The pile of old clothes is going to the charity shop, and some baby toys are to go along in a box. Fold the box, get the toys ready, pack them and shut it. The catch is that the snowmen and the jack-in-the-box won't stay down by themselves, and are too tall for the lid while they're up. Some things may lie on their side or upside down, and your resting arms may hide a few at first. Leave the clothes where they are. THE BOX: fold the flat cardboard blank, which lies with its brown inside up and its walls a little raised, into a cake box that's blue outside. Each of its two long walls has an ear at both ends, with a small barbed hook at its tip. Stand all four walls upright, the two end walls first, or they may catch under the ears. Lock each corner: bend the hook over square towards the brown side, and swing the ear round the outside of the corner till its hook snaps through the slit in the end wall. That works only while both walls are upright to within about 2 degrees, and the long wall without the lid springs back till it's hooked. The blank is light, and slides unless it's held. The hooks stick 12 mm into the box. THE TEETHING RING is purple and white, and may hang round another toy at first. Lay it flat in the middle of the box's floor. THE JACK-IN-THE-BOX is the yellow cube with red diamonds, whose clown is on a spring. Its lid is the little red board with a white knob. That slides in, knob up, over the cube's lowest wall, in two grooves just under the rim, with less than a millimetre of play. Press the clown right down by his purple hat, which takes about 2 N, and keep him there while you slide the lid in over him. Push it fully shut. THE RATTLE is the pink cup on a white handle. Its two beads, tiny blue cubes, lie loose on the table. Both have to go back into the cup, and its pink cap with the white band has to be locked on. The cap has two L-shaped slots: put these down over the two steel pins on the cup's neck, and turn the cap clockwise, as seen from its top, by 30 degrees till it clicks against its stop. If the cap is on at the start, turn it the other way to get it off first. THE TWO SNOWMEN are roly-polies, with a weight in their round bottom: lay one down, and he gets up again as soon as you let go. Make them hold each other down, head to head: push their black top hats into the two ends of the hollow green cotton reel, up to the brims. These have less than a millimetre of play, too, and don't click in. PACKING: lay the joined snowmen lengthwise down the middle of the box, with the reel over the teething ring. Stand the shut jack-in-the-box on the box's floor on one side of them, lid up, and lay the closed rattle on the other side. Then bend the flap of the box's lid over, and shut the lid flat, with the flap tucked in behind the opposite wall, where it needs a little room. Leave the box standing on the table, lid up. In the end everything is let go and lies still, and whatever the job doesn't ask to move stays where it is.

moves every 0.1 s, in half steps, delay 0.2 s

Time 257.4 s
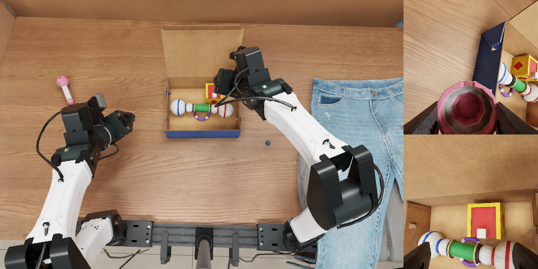C571 R514689354465574557591542501060 L448695329538565565574436520041

R493494450491486541500 L582492493495500460500
R491492450491484541500 L580496493493498460500
R491492448489484541500 L580498493493498460500
R491492450488484539500 L574506493492498464500
R491492448489484541500 L570514495488496467500
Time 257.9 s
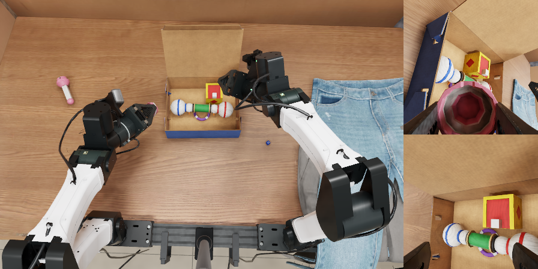C571 R517685350446564555577563503060 L467686333555546570555417510041

R491490448491484543500 L568516500488496467500
R491492447489484541500 L562516502488496469500
R492490444489484541500 L562518502488496471500
R492488444489484543500 L564518504488496471500
R493490446489484541500 L560518504490494473500
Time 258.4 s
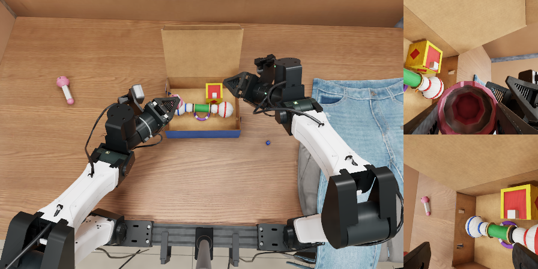C571 R519682347431550553561579504060 L484680335566528569535406504041

R492492444487482541500 L559518506490494473500
R492492442487482543500 L561512510492494470500
R494492444487484541500 L557510512492494474500
R494494442485482541500 L559504516492494474500
R494496444484482537500 L557490520498494474500
